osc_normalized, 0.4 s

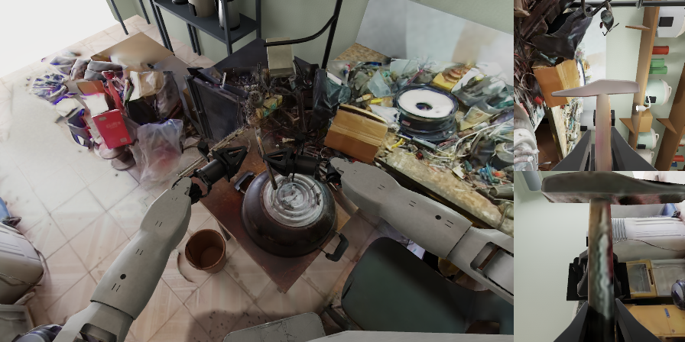R 592 -66 281, 42 91 -1, 0 -1 -100, 20. L 638 -2 280, 50 -87 -2, 0 -2 100, 16. Base. Head -12 58. Camera 170 46 915, 52 -10 -85, -22 -98 -2

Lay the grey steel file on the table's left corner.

[0.003, -0.002, 0.008, 0.006, -0.004, -0.001, 1.00, 0.008, -0.020, 0.012, -0.011, -0.002, 0.010, -0.10, 0.000, 0.000, 0.000, 0.000, 0.000]
